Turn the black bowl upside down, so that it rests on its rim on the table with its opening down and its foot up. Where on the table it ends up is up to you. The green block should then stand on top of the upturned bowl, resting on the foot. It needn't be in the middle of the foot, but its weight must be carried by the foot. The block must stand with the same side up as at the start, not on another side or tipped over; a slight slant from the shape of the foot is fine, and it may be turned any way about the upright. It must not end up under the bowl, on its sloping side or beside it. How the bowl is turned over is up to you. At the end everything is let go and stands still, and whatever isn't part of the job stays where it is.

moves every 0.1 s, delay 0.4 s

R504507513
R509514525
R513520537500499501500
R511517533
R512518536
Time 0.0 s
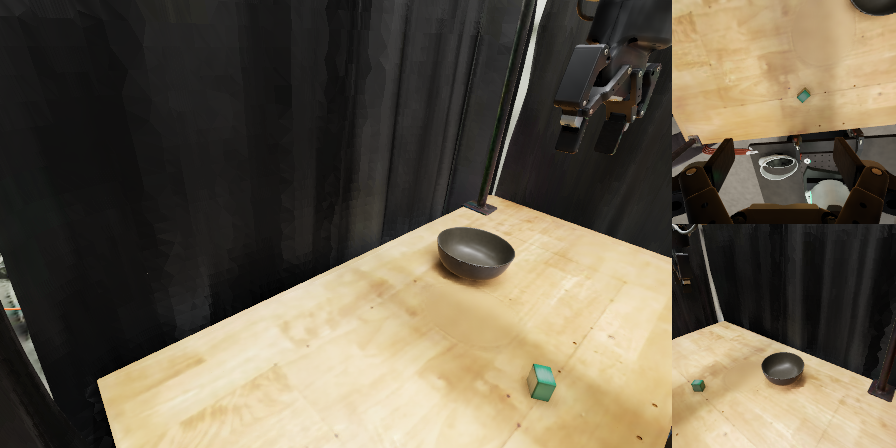C529 R576534349491599487586514548088e660443271

R511517539
R512518544501498501500
R509513536
R509514538501497501494
R509516540501497501494
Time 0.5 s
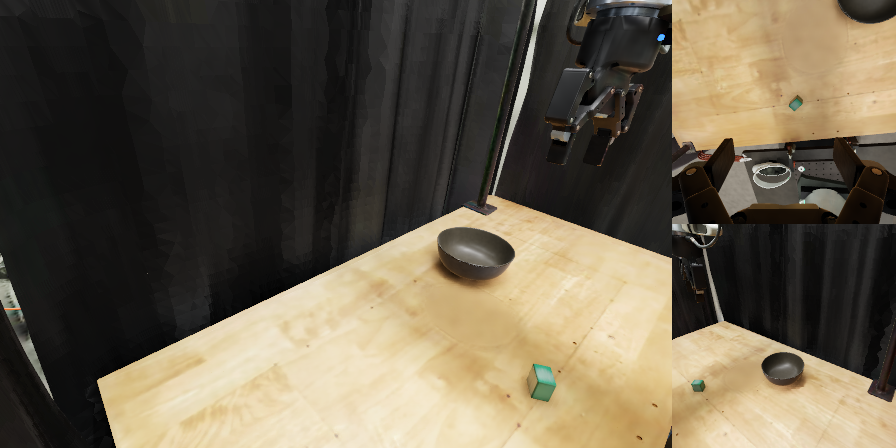C529 R580542359490599487587515548088e657443276

R510518544
R508514536
R508515537
R508517539500498501500
R509519544500498502500
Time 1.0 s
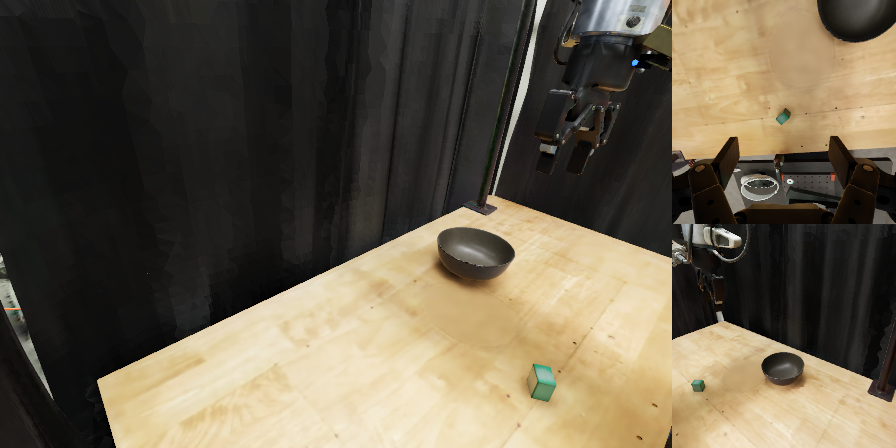C529 R585549371489599487586516549081e653444284

R507515536
R506516537500498503500
R505518539500498503500
R506520543500498503500
R504515535500499503500
